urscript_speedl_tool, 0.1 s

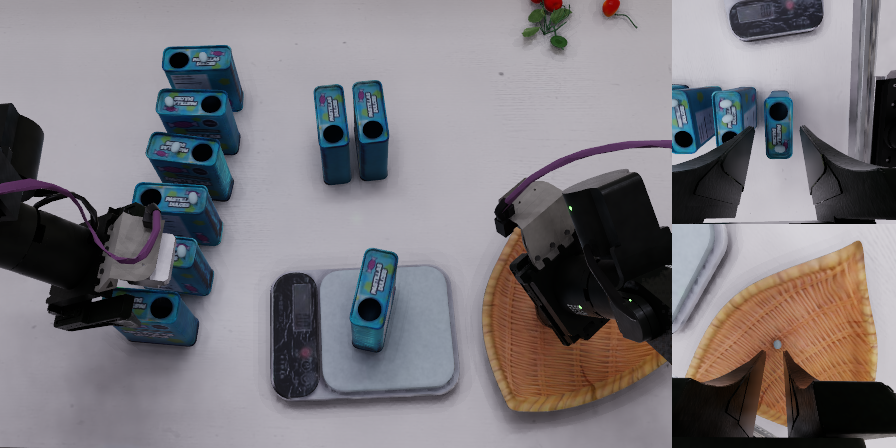R 194 802 238, -31 89 34, 76 2 65, 20. L -227 723 234, 63 77 -6, -9 -1 -100, 53. Camera 855, -4 92 39, 100 4 0

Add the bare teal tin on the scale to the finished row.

speedl(in_tool([0.195, -0.093, -0.180, -0.55, 0.26, 0.76]), a=5) # right
rq_move(194) # right
speedl(in_tool([0.000, 0.000, 0.000, 0.00, 0.00, 0.00]), a=5) # left
rq_move(103) # left
